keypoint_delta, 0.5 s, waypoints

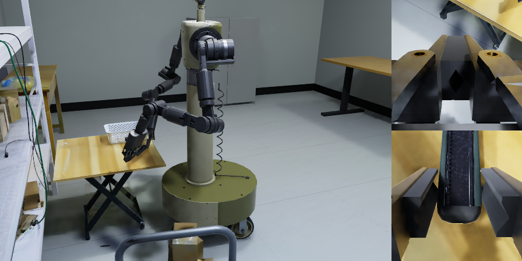R -311 793 1911, -16 79 -59, -96 1 27, 34. L -349 733 1594, -40 85 33, 64 1 77, 0. Base. Camera 848, 0 34 94, 100 0 0

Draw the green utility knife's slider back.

R408510451440500514508500502 L500504522499502497501502495 B500500501
